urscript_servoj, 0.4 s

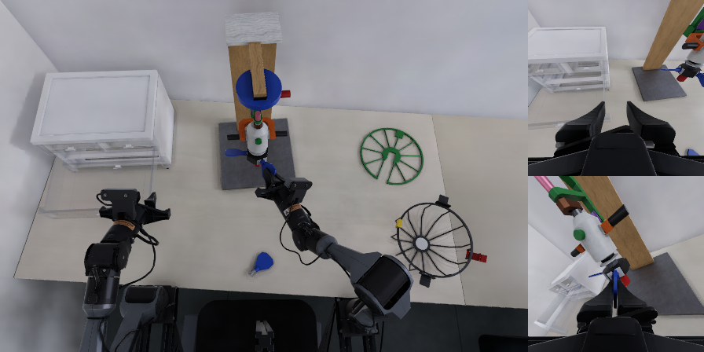R joints 39 97 -41 23 -44 24, 361 -13 205, 85 49 -18, 30 -74 -60, 4. L joints -1 43 -42 -2 43 2, 242 302 280, 78 1 -63, 2 -100 1, 34. Camera -6 -3 1088, 37 0 -93, 6 -100 2
servoj([0.6764, 1.6900, -0.7105, 0.4049, -0.7656, 0.4139]) # right
rq_move(245) # right
servoj([-0.0201, 0.7518, -0.7358, -0.0314, 0.7489, 0.0330]) # left
rq_move(166) # left

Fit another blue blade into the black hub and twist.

servoj([0.6754, 1.6963, -0.7165, 0.3886, -0.7609, 0.7697]) # right
rq_move(255) # right
rq_move(167) # left
